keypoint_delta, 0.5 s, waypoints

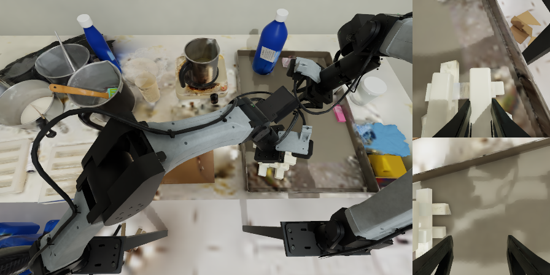R 272 450 342, -41 91 11, 28 1 96, 58. L 219 506 176, 62 76 -18, -28 1 -96, 22. Camera 599, 0 91 42, 100 0 0

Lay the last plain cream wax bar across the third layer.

R500500500499500495501500504 L498511500490500478501503514
